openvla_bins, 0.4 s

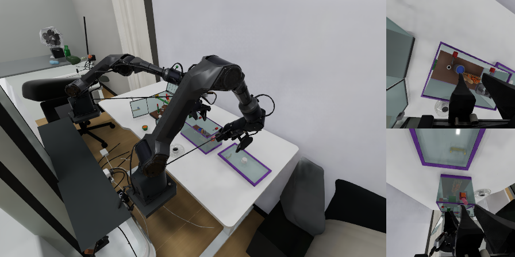R 120 29 805, -42 26 87, -72 48 -50, 22. L 39 -56 928, 30 66 69, 86 12 -50, 44. Camera 653, 0 -79 -61

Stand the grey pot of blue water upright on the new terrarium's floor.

128 127 128 128 128 127 60 128 128 128 128 128 128 115
